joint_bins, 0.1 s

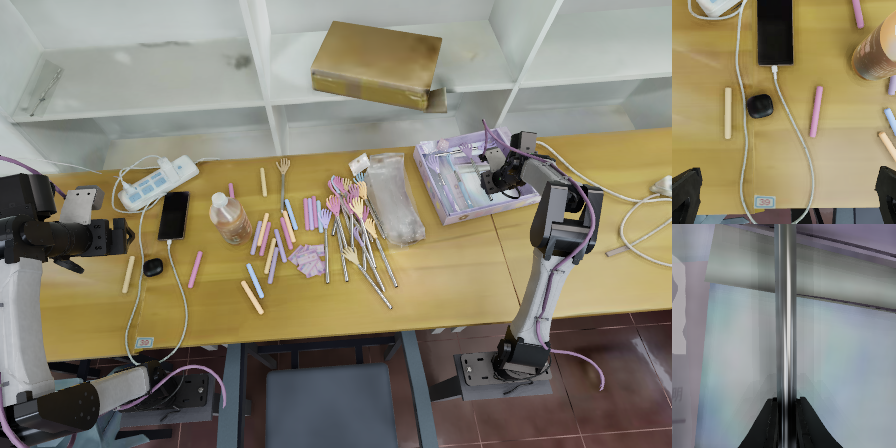R joints -14 133 98 -32 -11 -24, 519 -495 28, 41 10 -91, 22 -98 -1, 8. L joints 12 74 90 -79 5 11, 274 440 313, 46 0 -89, -1 -100 0, 90. Camera -85 -15 974, 47 -1 -88, -7 -100 -2

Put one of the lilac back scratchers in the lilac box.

128 128 128 128 127 128 0 128 128 128 128 128 128 255
